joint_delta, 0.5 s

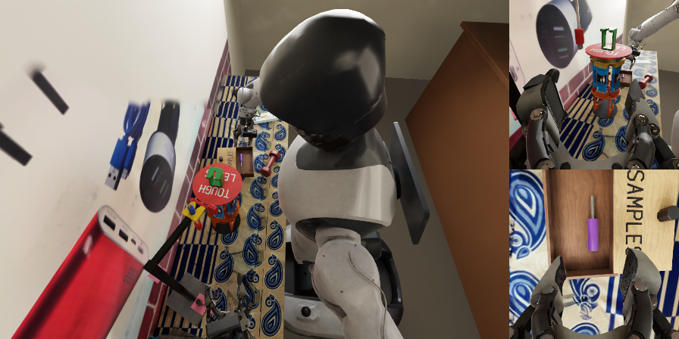R joints -12 -6 -16 -75 -105 -40 -52, 305 -445 68, 9 59 -80, 97 12 19, 64. L joints -4 21 31 -119 56 -44 59, 256 254 374, 37 -92 16, -93 -37 0, 68. Camera 168 380 1055, 5 -57 -82, -100 -9 0

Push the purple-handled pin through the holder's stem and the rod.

R485484492502517520523483 L500500500500500500500501
